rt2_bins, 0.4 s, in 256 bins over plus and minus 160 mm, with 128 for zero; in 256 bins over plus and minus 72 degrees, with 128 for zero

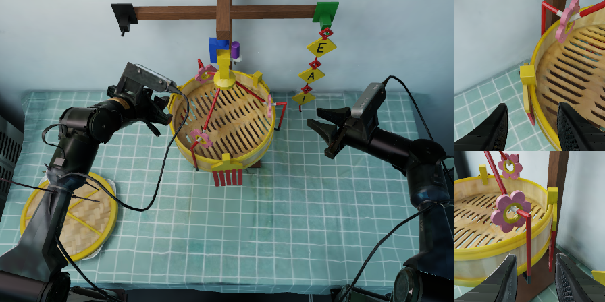R 372 -199 302, 59 75 -31, 79 -62 0, 27. L 415 152 324, 68 -31 -66, -47 -88 -8, 35. Camera 0 -10 949, 41 1 -91, 0 -100 -1

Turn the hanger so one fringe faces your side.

1 128 128 128 128 128 128 184 128 128 128 128 128 128 162
